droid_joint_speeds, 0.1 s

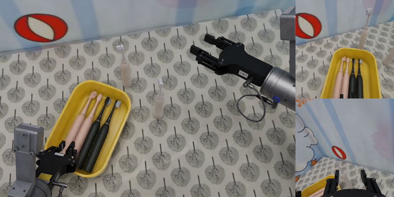R joints -7 2 10 -131 16 56 35, 437 -93 284, 74 64 -18, 56 -75 -36, 47. L joints 47 44 -15 -136 -40 36 -4, 335 235 116, 70 -32 -64, -39 -92 4, 16. Camera 126 87 837, 37 -8 -93, -20 -98 0

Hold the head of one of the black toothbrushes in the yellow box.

[0.05, 0.13, -0.31, -0.07, 0.69, 0.32, -0.73, 0.34, -0.50, 0.11, 0.30, 0.09, -0.21, 0.46, 0.11, 0.79]
